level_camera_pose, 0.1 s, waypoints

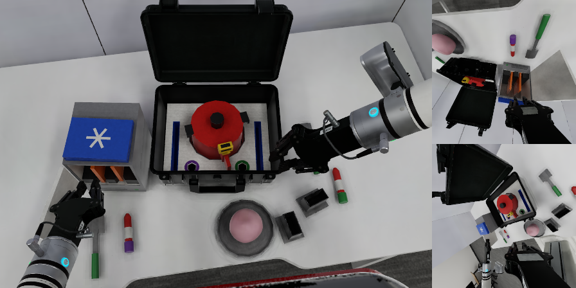R 108 574 236, -70 71 -4, 66 62 -43, 21. L -231 654 213, 4 50 86, -98 19 -6, 22. Camera 827, 0 91 42, 100 0 0
R527643309430571496566562457021 L442663303504550586402519494022

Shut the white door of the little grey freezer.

R527643309430571495566561457022 L436654300509566574412540474022
